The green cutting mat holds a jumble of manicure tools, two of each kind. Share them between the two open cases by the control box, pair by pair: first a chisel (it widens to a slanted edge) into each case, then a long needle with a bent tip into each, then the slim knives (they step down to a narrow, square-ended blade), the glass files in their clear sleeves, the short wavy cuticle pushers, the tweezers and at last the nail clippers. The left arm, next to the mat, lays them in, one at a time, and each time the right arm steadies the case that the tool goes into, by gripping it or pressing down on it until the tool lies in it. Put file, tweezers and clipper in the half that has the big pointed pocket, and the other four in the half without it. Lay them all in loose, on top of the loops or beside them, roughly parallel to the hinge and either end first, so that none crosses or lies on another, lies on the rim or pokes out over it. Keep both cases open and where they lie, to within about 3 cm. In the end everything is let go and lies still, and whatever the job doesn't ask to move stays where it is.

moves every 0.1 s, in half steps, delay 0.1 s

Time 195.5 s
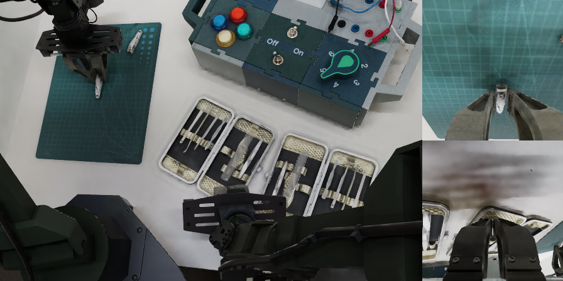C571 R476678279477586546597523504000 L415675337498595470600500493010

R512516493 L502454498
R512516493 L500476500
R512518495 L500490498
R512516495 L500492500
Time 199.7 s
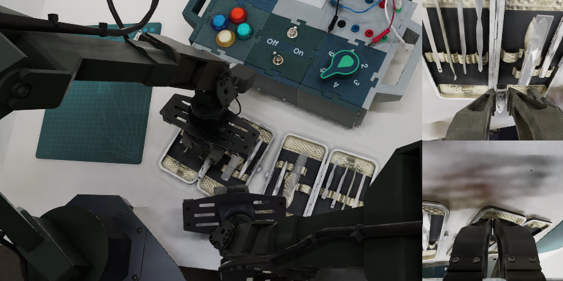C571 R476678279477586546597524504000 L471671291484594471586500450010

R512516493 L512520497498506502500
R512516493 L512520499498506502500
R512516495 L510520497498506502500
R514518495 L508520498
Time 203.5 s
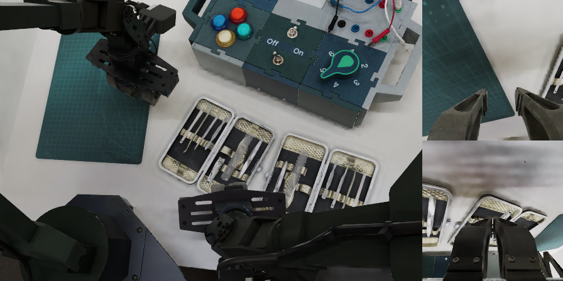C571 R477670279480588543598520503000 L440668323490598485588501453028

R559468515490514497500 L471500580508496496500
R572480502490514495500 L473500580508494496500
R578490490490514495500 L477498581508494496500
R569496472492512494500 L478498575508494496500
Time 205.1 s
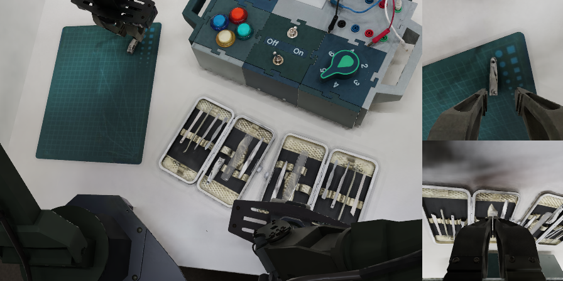C571 R501667268499595532596510475000 L433671355498600496591500458028

R511510485496504496500 L493502520506496498500
R511510487496504494500 L493502520506496498500
R509512487 L491502519506496498500
R507512490 L493502514506496500500
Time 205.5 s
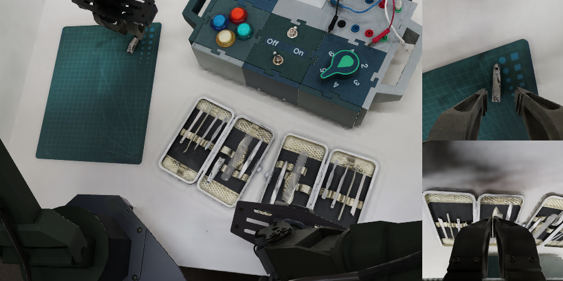C571 R502668266501595530595508471000 L432673357499600497591499459028

R502510492 L493500510
R502506494 L495496510
R502504494 L494494508
R502504494 L494494508
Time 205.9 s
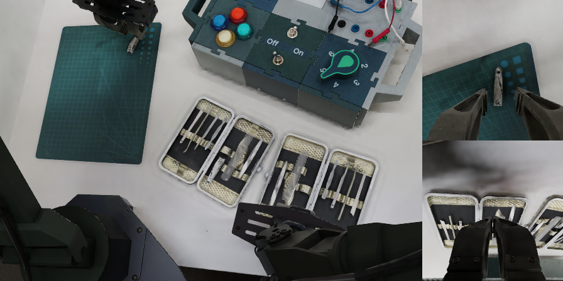C571 R503669266502596529595507471000 L432674358499600498591500459028

R502504494 L494494508
R502504494 L494494508
R502502496 L494494508
L494496504
L498496504
L500496502
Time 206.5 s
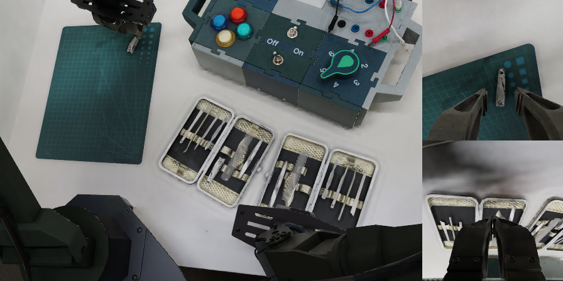C571 R502669265502596529596507471000 L432674358499600499592500460028

L500496502
L500496502
L500496502
L500496502
L500496502
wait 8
L500504498500502500500
L500510494
L498512492500504498500
L497516488
L499522480
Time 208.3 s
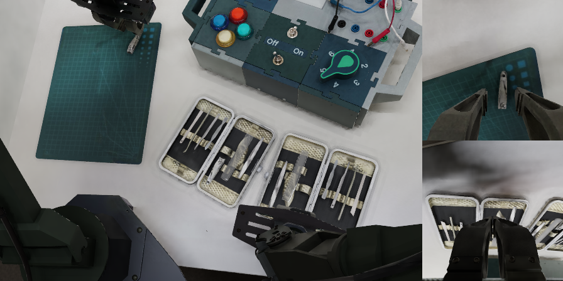C571 R503669265502596529596507471000 L431673360500600501592501460028

L501524478
L501526476494502500500
L501528474494502500500
L501530474494502500500
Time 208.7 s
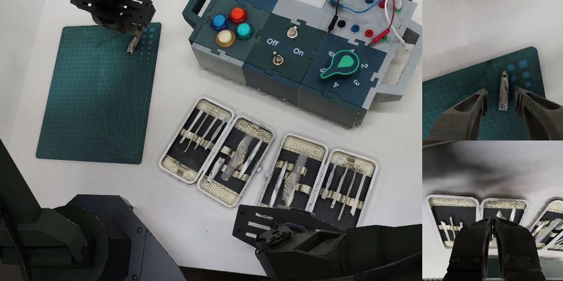C571 R503669265502596529596507471000 L431674359500600502591501460028

L503532474494502500500
L502534472492502500500
L502534470492502500500
L502536470492502500500
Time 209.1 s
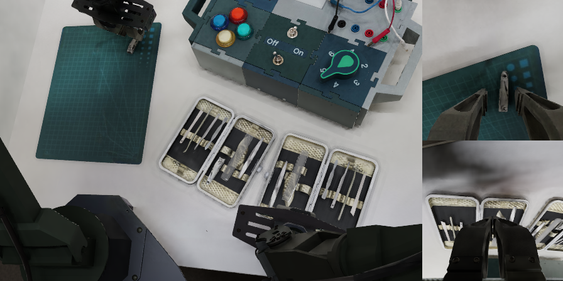C571 R503669265502596529596507471000 L431676358500600503591501459028

L502536470492502500500
L502536470492502500500
L502536468492502498500
L502536470492502498500
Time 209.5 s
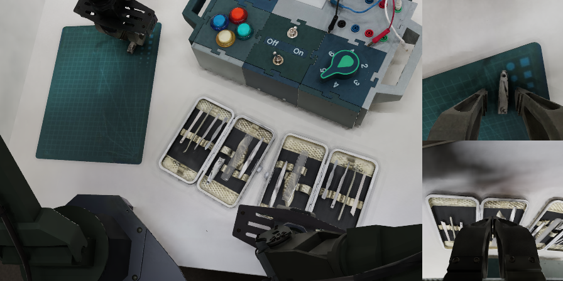C571 R503669265502596529596507471000 L431678357500600503591502459028

L502536468492502500500
L500500500500500500500
hold
L500504498
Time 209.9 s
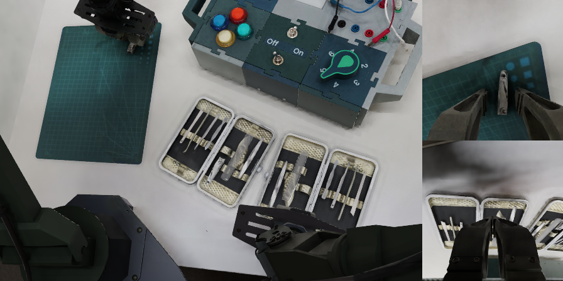C571 R503669265502596529596507471000 L431678357500600504591502459029

L500504496
L500504496498500500471
L500504496498500500471
L500504496498500500485
L500504496498500500491
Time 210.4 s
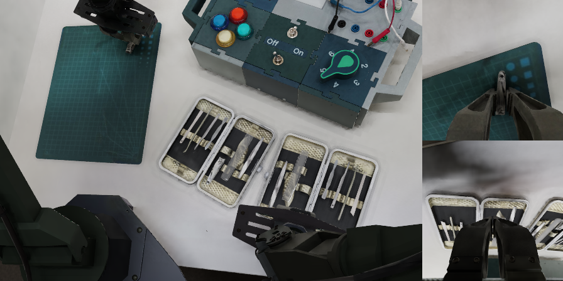C571 R503669265502596529596507471000 L431678357500600504591502459010

L500504496500500500491
L500504498500500500491
L500484496500500500505
L500464496
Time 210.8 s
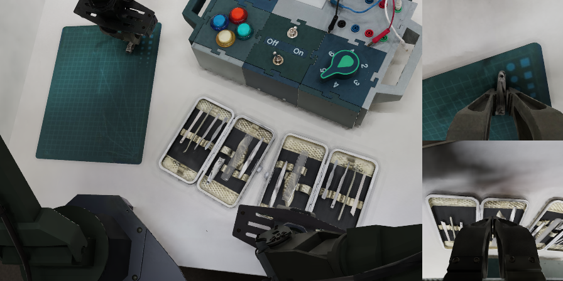C571 R503669265502596529596507471000 L431678357500600503591501459010

L500444498
L500436496
L500456498
L500478498
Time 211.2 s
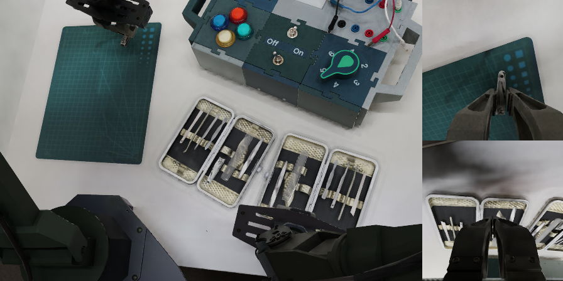C571 R503669265502596529596507471000 L431670357500600503591501459010

L500492498
L500494500
L500494498
L500496498
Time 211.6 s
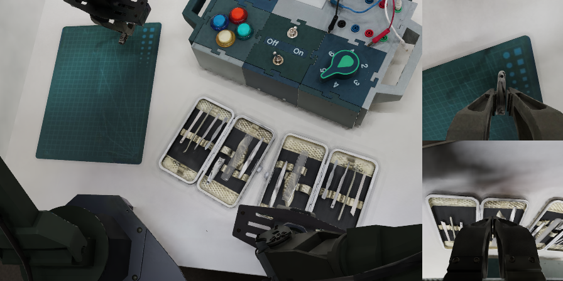C571 R503669265502596529596507471000 L431669357500600503591501459010

hold
hold
hold
hold
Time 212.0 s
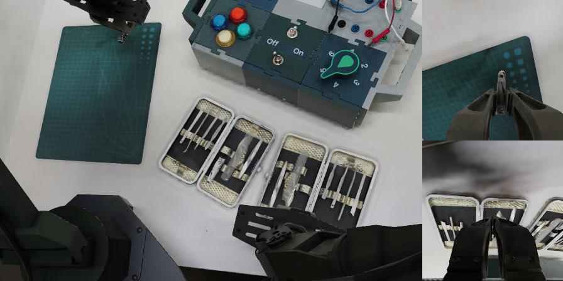C571 R503669265502596529596507471000 L431668357500600504591502459010

hold
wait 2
R498512506 L509500483
R499524512 L516500469
R501530516 L529500452498502500500
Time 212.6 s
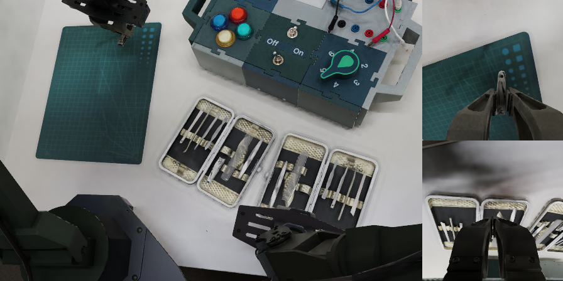C571 R503671265502596529596506472000 L431668354500600503592501460010

R501530516 L539502440
R501528510 L548500433
R498526506 L548500433
R500522504 L548502433
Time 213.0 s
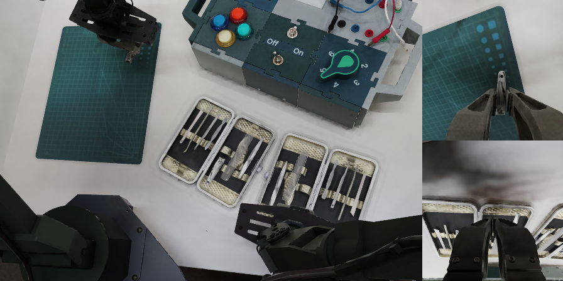C571 R503675267502596529596506472000 L436668345500600502592501460010

R500518504 L548504433
R502512504 L550504435498504500500
R504510502 L552504435
R504508502 L554504437
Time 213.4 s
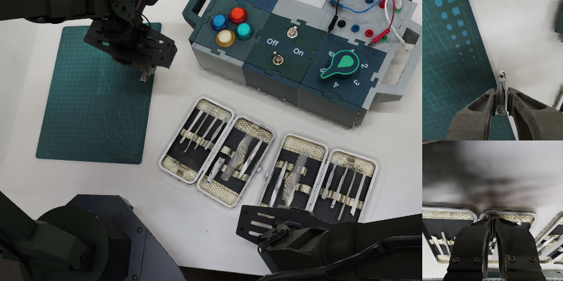C571 R503678267502596529596506472000 L444668334500600503592501460010

R506508502 L556506437496504502500
R506506502 L556506437496504502500
R506506502 L556506437
R506506500 L557506439
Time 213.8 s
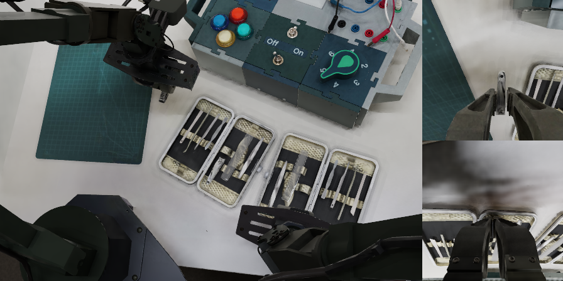C571 R503678267501596529596507472000 L453667323500600502592501460010

R506506500 L559506439
R506506502 L559508441496504502500
R506506502 L561508442496506502500
R506506502 L563506444496506502500
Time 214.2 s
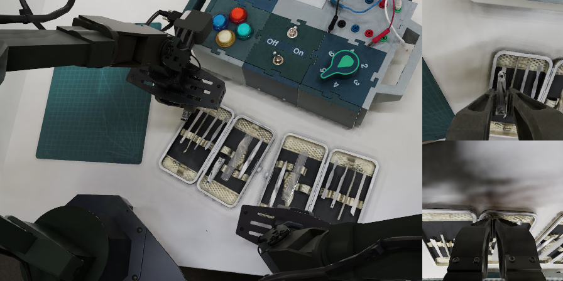C571 R503678267501596529596507472000 L464667314500600501592501460010

R506506502 L563506444496506502500
R506506502 L563508446496504502500
R506506500 L563508448
R506506500 L567508452
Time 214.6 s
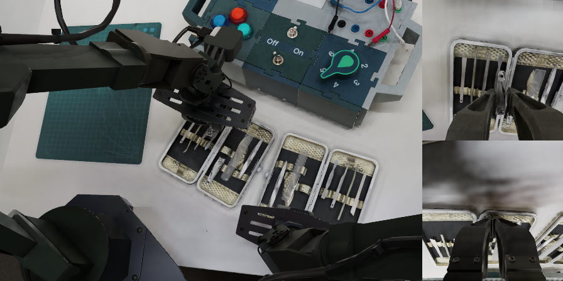C571 R503678267501596529596507472000 L475667305500600500591501460010

R506506502 L572508458496504502500
R506506502 L574510460496504502500
R506506502 L574510460496504502500
R506506500 L574510462496504502500
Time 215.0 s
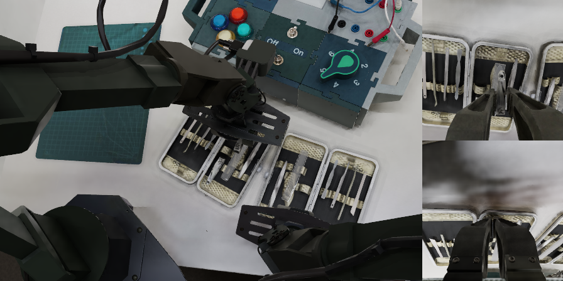C571 R503678267501596529596507472000 L487667298500600499591500459010

R506506502 L574510462496504502500
R506506502 L570512466496504504500
R506506502 L568514470498504504500
R506506500 L561518474
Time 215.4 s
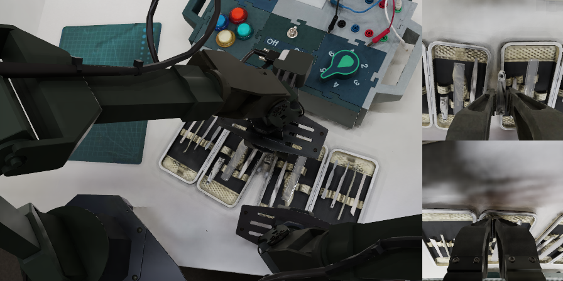C571 R503678267501596529596507472000 L500667292500600498591500459010

R506506500 L555520475498504502500
R506506502 L549524479496504502500
R506506502 L543524483
R506506502 L529522486
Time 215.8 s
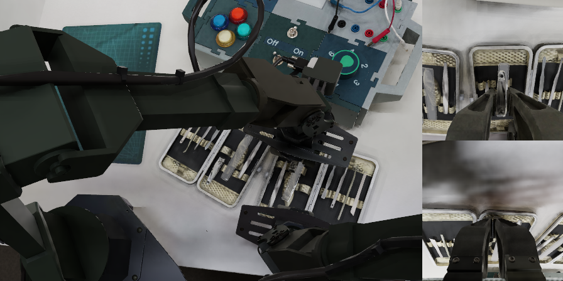C571 R503678267501596529596507472000 L507669290500600497591499458010

R506506500 L523522489
R506506500 L521524489
R506506502 L521524489
R506506502 L515518489
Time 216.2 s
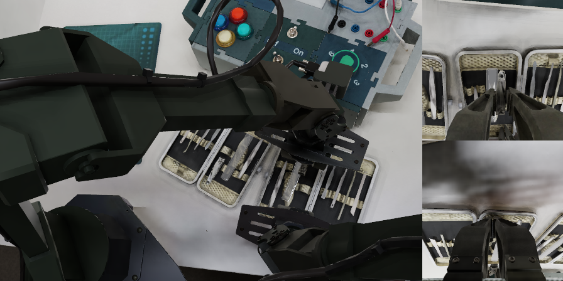C571 R503678267501596529596507472000 L511671289499600497591499458010

R506506502 L514520491
R506506500 L514524491498504502500
R506506500 L512522491
R506506502 L510520491
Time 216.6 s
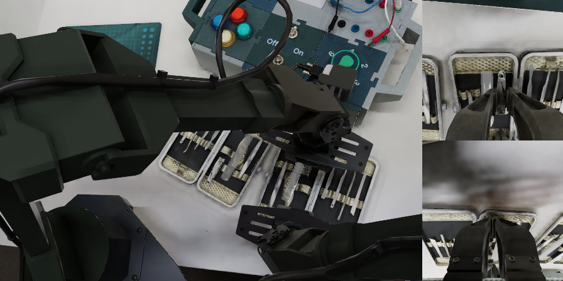C571 R503678267501596529596507472000 L512673289499600496591499459010

R506506502 L510520491
R506506500 L510518491
R506506502 L508514492
R506506502 L506512492
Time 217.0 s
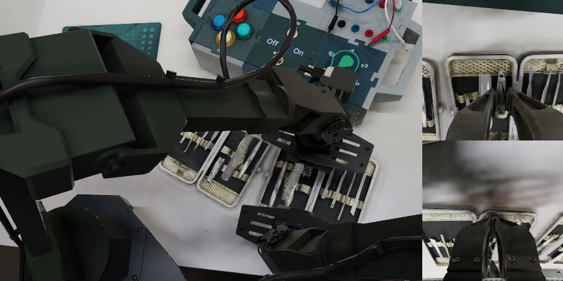C571 R503678267501596529596507472000 L513674289499600496591499459010

R506506502 L506512494
R506506500 L506512494
R506506502 L506510494
R506506502 L506508494
R506506502 L504506496
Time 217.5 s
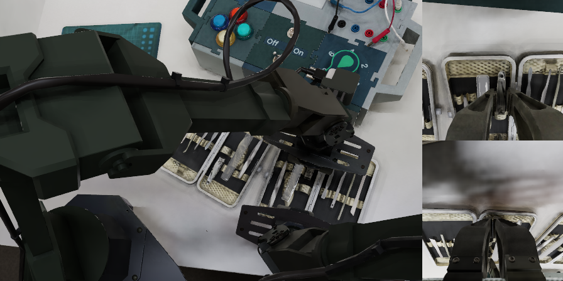C571 R503678267501596529596507472000 L513675288498600496591500458010

R506506502 L502504498
R506506502
R506506502
R506506502
R506506500 L500500500500500500514
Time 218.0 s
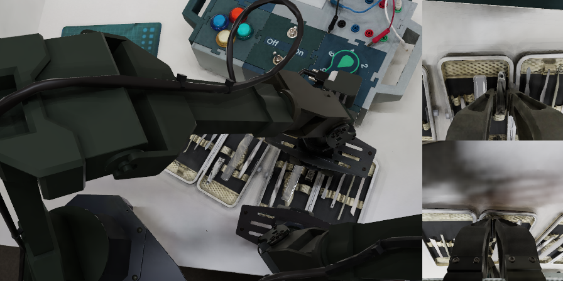C571 R503678267501596529596507472000 L513676288498600496590500457010

R506506500 L500500500500500500508
R506506502
R506506502
R506506502
